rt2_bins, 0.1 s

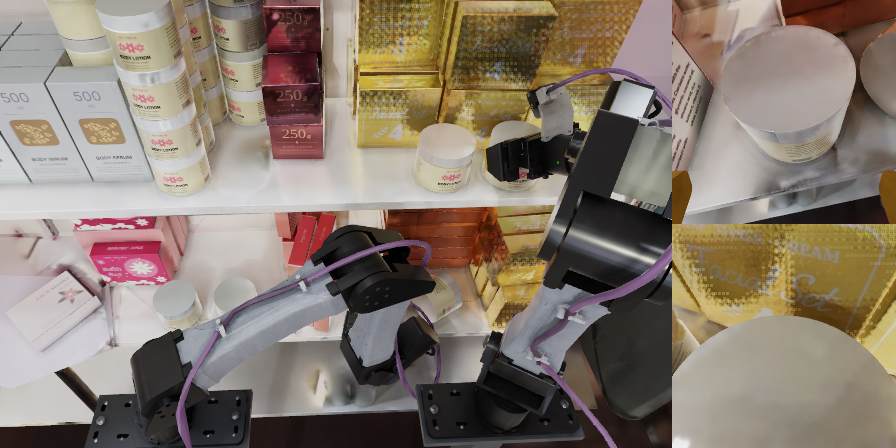R 366 -309 59, 81 31 -50, 35 -94 -1, 90. L 273 -101 -317, 83 -7 -56, -18 -97 -14, 92. Camera -245 8 567, 67 -2 -75, -4 -100 0

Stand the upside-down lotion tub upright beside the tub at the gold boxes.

0 128 128 128 128 128 128 0 132 127 125 127 127 130 0
